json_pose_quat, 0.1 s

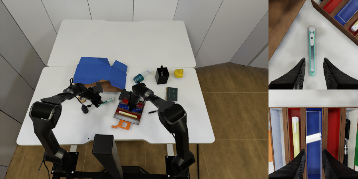R 335 -37 64, 4 19 -98, 96 -27 -1, 27. L 365 163 65, 22 -41 -89, -88 -48 0, 31. Camera -144 -48 997, 54 0 -84, 4 -100 3
{"right": {"position": [0.335, -0.037, 0.064], "rotation": [0.065, -0.792, -0.602, -0.075], "gripper": 0.027}, "left": {"position": [0.365, 0.163, 0.065], "rotation": [0.123, 0.835, -0.497, 0.202], "gripper": 0.031}}

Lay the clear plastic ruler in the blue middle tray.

{"right": {"position": [0.335, -0.038, 0.053], "rotation": [0.065, -0.787, -0.610, -0.073], "gripper": 0.016}, "left": {"position": [0.365, 0.163, 0.066], "rotation": [0.123, 0.835, -0.496, 0.203]}}
